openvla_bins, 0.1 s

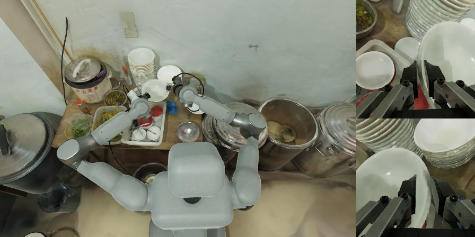R -63 -199 1241, -38 -24 89, 91 8 41, 22. L -211 -138 1225, -9 -27 96, 77 -63 -11, 10. Camera 1189, -1 -52 -85

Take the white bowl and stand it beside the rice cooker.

131 134 120 128 128 125 56 124 129 128 128 127 127 0
